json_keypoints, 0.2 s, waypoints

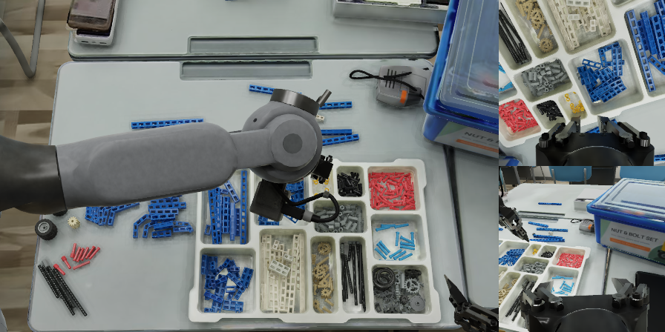R 302 -317 138, 79 22 -56, 26 -97 -2, 88. L 489 -95 61, 27 -20 -94, 39 92 -8, 24. Camera 111 2 997, 38 0 -93, 0 -100 0
{"right": {"points": [206.7, -343.4, 205.3, 288.2, -264.4, 138.8, 315.9, -368.6, 136.5]}, "left": {"points": [456.6, -71.3, 173.9, 497.2, -74.3, 58.8, 480.0, -115.2, 62.4]}}

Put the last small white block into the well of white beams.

{"left": {"points": [510.8, -89.0, 172.2, 560.0, -88.4, 60.5, 543.8, -129.8, 61.9]}}
